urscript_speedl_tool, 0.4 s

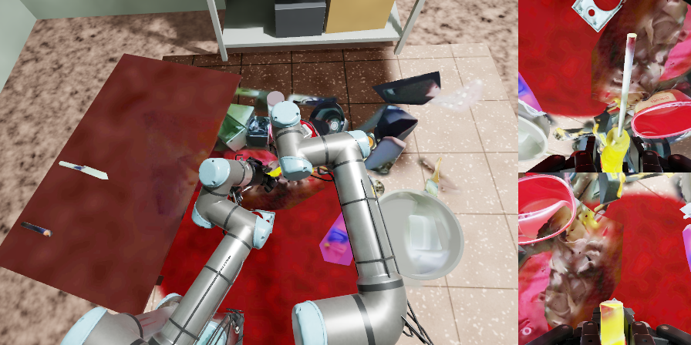R 19 902 417, 0 100 -1, 54 -1 -84, 26. L -28 902 386, 48 82 31, -55 0 84, 40. Camera 1266, -7 91 40, 100 8 0

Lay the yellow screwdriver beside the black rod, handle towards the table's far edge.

speedl(in_tool([0.000, 0.001, 0.000, 0.00, 0.00, 0.00]), a=5) # right
rq_move(236) # right
speedl(in_tool([0.001, 0.001, 0.000, -0.01, 0.00, 0.00]), a=5) # left
rq_move(254) # left
